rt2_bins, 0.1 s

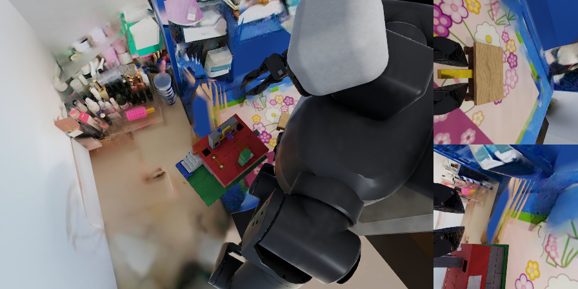R 286 -189 149, 50 60 -62, -85 47 -24, 19. L 73 -177 22, 16 -80 -58, -98 -19 0, 25. Camera 111 304 1000, 17 -30 -94, -86 -51 0

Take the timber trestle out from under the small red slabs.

0 128 128 128 128 128 128 202 127 132 131 128 128 128 184
